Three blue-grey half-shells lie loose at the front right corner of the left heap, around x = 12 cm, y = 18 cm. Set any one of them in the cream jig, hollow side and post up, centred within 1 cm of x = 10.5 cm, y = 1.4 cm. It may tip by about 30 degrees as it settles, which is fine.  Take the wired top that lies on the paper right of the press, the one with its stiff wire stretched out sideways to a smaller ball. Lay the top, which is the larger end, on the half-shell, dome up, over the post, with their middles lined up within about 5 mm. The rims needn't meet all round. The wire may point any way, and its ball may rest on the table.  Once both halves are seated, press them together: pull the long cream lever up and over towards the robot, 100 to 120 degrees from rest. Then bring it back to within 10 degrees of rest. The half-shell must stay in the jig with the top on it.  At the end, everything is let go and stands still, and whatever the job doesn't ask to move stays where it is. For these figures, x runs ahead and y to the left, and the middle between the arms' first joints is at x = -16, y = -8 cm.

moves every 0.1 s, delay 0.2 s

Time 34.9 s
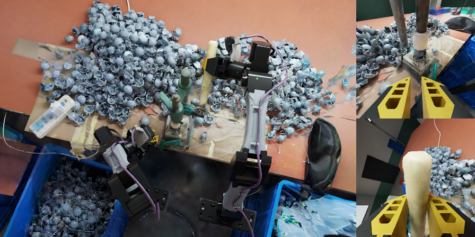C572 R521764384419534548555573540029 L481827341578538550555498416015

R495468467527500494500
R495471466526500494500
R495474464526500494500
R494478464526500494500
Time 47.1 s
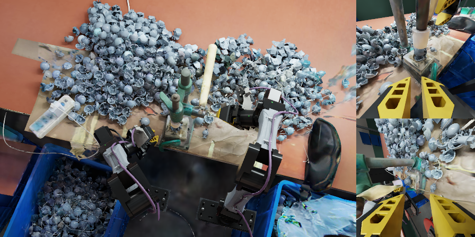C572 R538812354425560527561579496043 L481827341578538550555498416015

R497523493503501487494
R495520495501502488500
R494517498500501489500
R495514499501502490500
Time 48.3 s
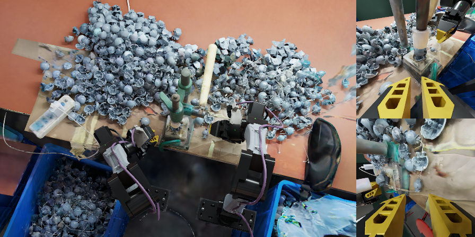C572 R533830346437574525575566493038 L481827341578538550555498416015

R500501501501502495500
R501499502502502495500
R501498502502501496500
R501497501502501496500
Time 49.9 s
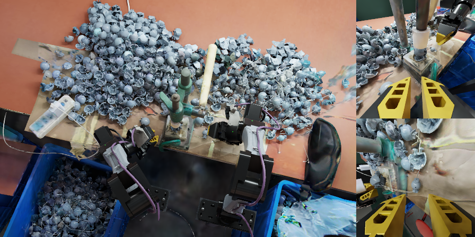C572 R532832345439576525576564492038 L481827341578538550555498416015

R501498501501500497500
R501498500
R501498501
R501498501
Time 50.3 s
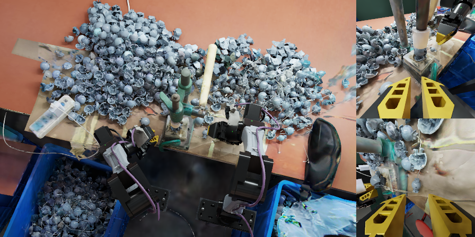C572 R532832345440576525577563492038 L481827341578538550555498416015

R501497501
R501497501
R500497501
R500497501
R500497501
R501497501
R501497502
R501498501
R501498501
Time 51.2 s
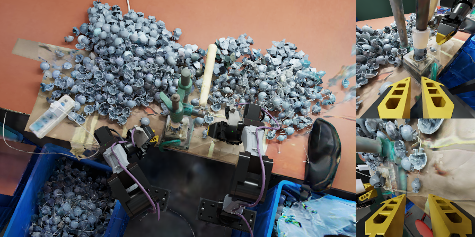C572 R532832345440576525577563492038 L481827341578538550555498416015

R501498501
R499499502501501498494
R497501502501502498494
R494504502
R493507502501502498500
R494509504
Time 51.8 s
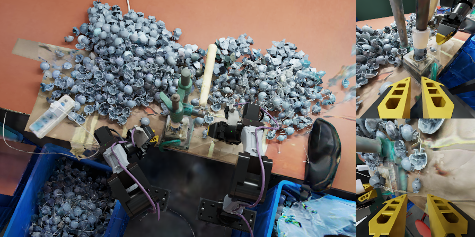C572 R531832345441577525578562492033 L481827341578538550555498416015

R495509506
R497508506
R497509505
R496511503
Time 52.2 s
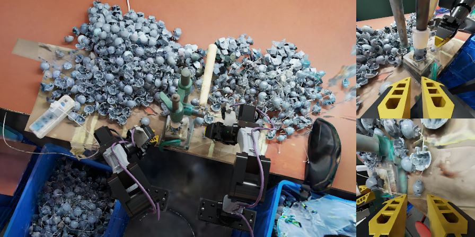C572 R529834345442577526578562492033 L481827341578538550555498416015

R496512502
R497512501
R498513501
R499512501497501499500
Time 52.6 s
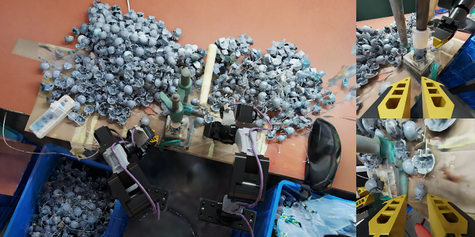C572 R527835346442577527578562493033 L481827341578538550555498416015

R499511500497501499500
R500509499
R500508500
R501508500
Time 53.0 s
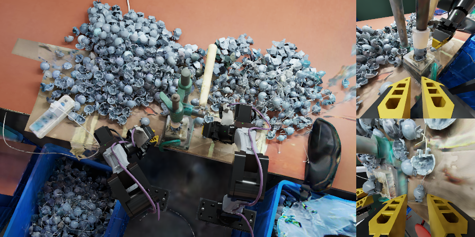C572 R527836347442577527578562492033 L481827341578538550555498416015

R501508500
R501508499
R501508499
R501508500
R501508499
R501508499
R501508499
R501508499
R501508499
R500507499
R500505499
R500503500
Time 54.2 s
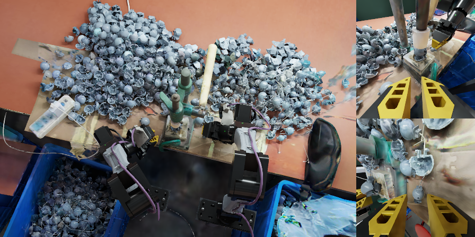C572 R527837347443577527579561492033 L481827341578538550555498416015

R500501500
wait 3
R499501500500500498500
R499502500500500497500
R498502500499500493500
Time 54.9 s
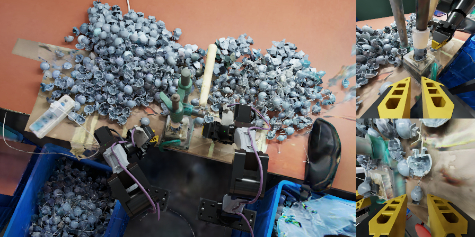C572 R527838347443578526579561491033 L481827341578538550555498416015

R499502500499500491500
R500501501500501491500
R502501501500501491500
R503500501500501492500
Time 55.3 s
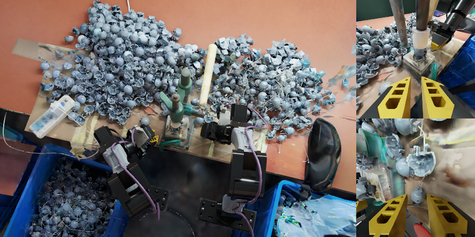C572 R525839347446581525582557491032 L481827341578538550555498416015

R504500501500501494500
R504500501500501496500
R504499501500501496500
R504499501500501496500
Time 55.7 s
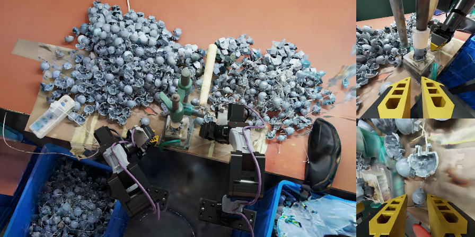C572 R525839347449583525584554491032 L481827341578538550555498416015

R504499501500501496500
R504499501500500496500
R504499501500500496500
R504499501500500496495
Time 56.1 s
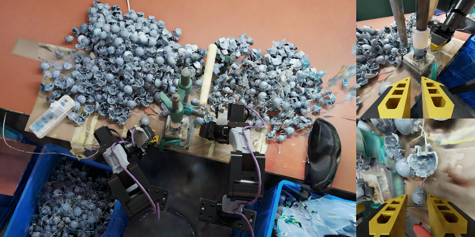C572 R525839347449583525584554490032 L481827341578538550555498416015

R504499501501500496495
R504499501501500497491
R503498501501500497491
R502498501501500498491
R502498501501500498491
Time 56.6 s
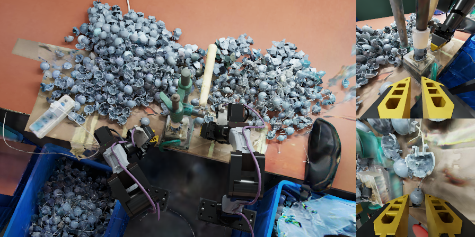C572 R526839347451584525585552490024 L481827341578538550555498416015

R502498501501500498495
R502498501501500498495
R502496501501500498495
R502495501501500498506
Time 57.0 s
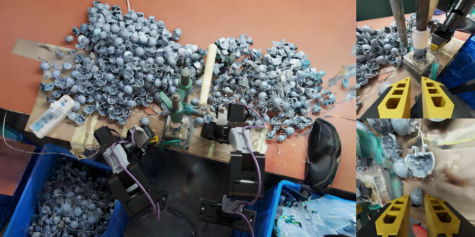C572 R526839347451584525585552490022 L481827341578538550555498416015

R501494500503502499500
R501492499505503499500
R500492498507505500500
R499491498510507501500
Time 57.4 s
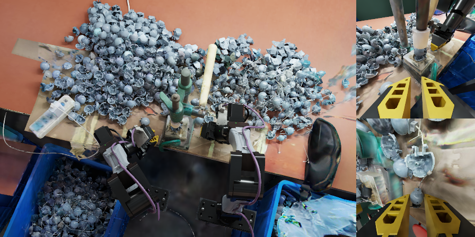C572 R526839347452584525585552489022 L481827341578538550555498416015

R497492499510508501500
R497491500509509501500
R498491504507507500500
R499492505506507500500
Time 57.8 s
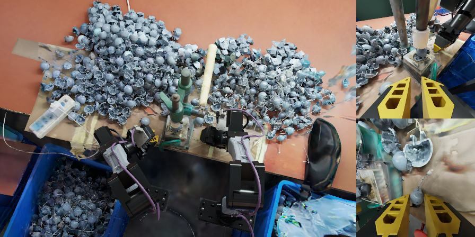C572 R525839343453582532584553487022 L481827341578538550555498416015

R499492504506507500500
R499492503505505500500
R500493503505504499500
R500495504505504499500
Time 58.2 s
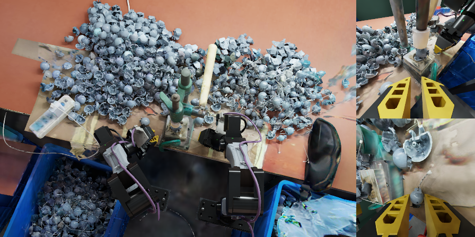C572 R524839342455582536583553483022 L481827341578538550555498416015

R500495504505503499500
R501496504504502499500
R502496504503501499500
R502496504503501499500
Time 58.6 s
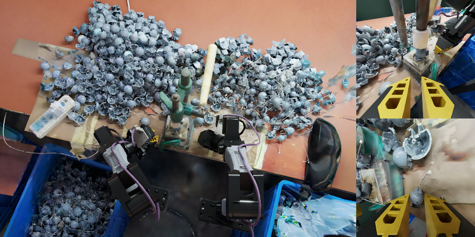C572 R524839342456581539582553481022 L481827341578538550555498416015

R502496504503501499500
R502496504503501499500
R502496504503501499500
R502496504503501499500
R501496504503501499500
R501496503503500499500
R501496503
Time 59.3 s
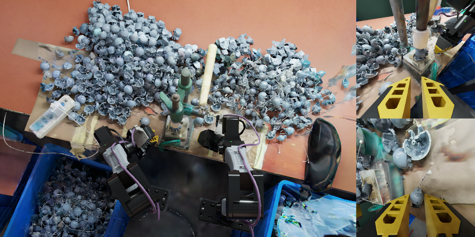C572 R524839342457581539582553480022 L481827341578538550555498416015

R501496503
R501496503
R501496503
R501496503
R501496503
R501496503
R500496502
R500496502
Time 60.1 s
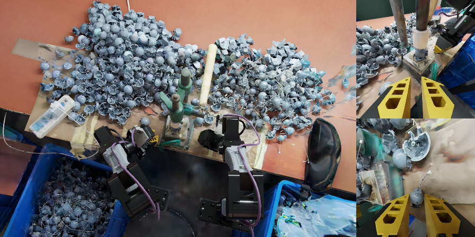C572 R524839342458581540583553480022 L481827341578538550555498416015

R499497502
R499499501
hold
hold
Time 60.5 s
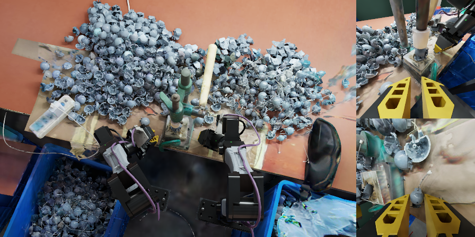C572 R524839343458581541583553481022 L481827341578538550555498416015

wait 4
R498500500
R498500500
R497501500500500500500
R498501500500500500514
R499501500499500500509
hold
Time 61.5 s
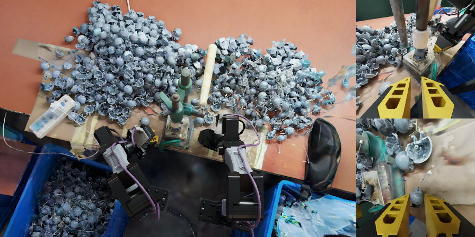C572 R524839343458581541583553482024 L481827341578538550555498416015

hold
hold
hold
hold
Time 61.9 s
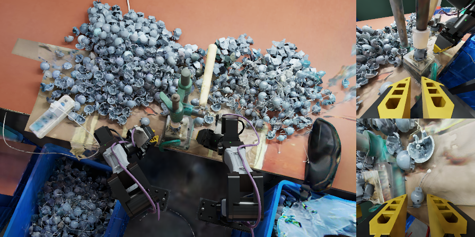C572 R523839343458580542583553482032 L481827341578538550555498416015

R502497499
R503494498
R506486495
R509477493
R516466500502499502511
R522461507503497505511
R529456516504492510525
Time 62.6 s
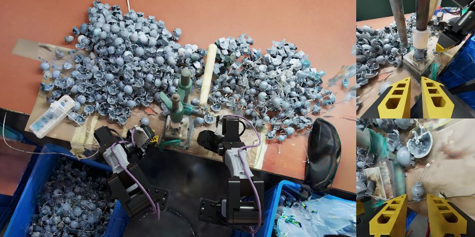C572 R525836341458581541583552481034 L481827341578538550555498416015

R531453521505488515519
R524451525505484518520
R513451524504482520510
R496446523504482520506
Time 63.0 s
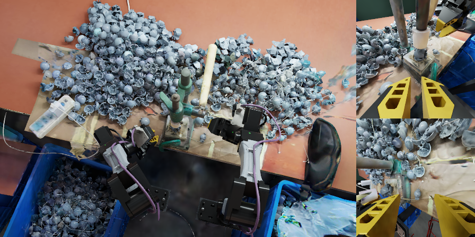C572 R538821350454576546580558484062 L481827341578538550555498416015

R486441524503484520500
R482438525503487520500
R481438526502488521500
R481440526500489521500
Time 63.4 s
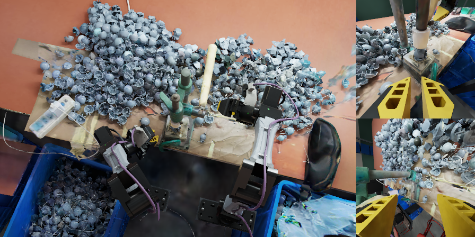C572 R542804363439565545573569500070 L481827341578538550555498416015

R479441527499488521500
R477443527499489520500
R476446525498490519500
R474459519496492516500
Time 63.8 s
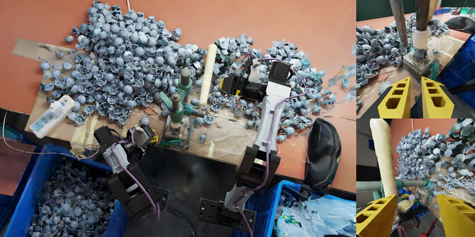C572 R540785376427553543563577511070 L481827341578538550555498416015

R473473514494494513500
R478488505492497511500
R479498504492498510500
R482503504492499508500
